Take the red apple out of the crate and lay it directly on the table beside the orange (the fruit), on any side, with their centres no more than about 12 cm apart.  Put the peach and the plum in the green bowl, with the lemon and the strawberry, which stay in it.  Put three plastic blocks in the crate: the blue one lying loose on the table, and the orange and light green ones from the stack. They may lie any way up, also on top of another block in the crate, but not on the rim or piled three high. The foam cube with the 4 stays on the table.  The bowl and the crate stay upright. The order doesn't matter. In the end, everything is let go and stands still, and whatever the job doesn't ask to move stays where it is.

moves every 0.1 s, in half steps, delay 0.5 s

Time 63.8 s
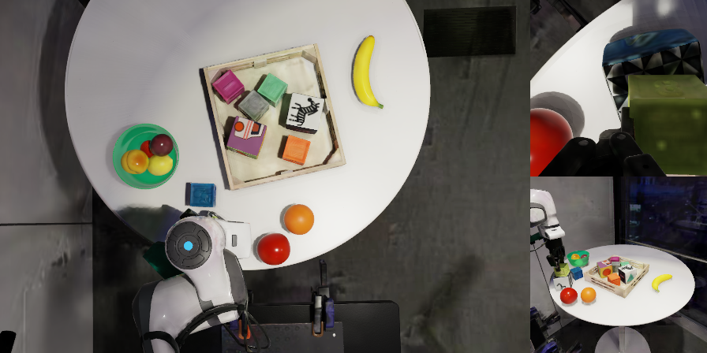C585 R466772243500600501430499571049e498640149

hold
hold
R503468494
R505436490
R512420499
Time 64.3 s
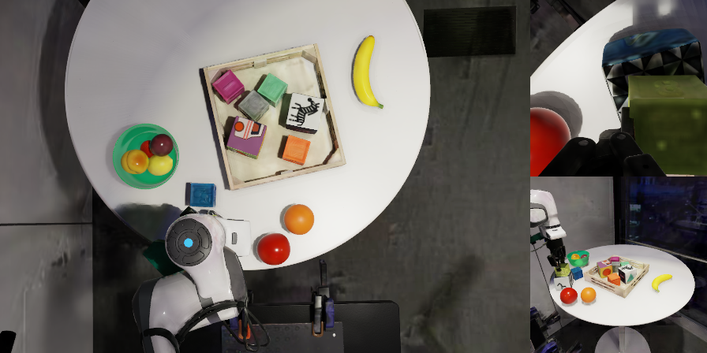C585 R466772244500600501430499571049e498640149

R517408509
R536410545500496500490
R555416576
R574430612498492500490
R584446639498492498490
R586466657496490498490
R582480666494490499490
R579492670494490499490
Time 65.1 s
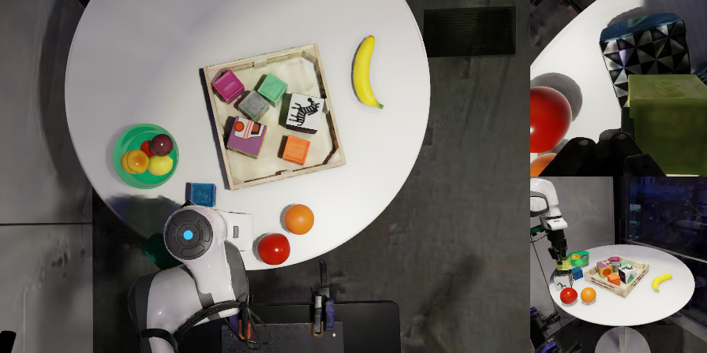C585 R468762248500600501430499571049e499640147

R577498672494490499490
R577502674494490499490
R575504676494490499490
R573510676494490499490
R572514679496490500490
